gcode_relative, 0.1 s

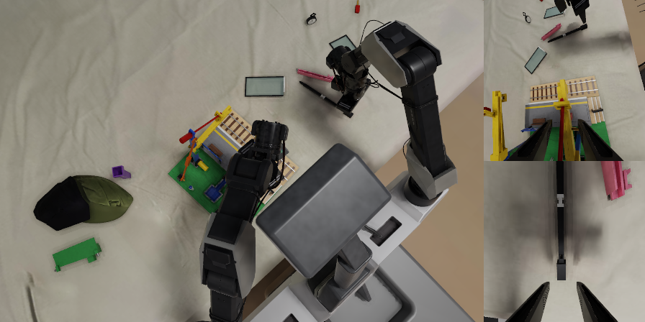R 265 -411 50, -27 -6 -96, 21 -98 0, 32. L 311 -51 210, 22 -21 -95, -97 1 -23, 32. Camera 207 104 1060, 15 -14 -98, -67 -74 0

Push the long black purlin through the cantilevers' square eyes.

T1 G91 G1 X-0.9 Y-0.5 Z-3.5 A0.0 B0.0 C0.0 S32.0
T2 G91 G1 X1.1 Y-0.9 Z-4.2 A0.0 B0.0 C0.0 S32.2
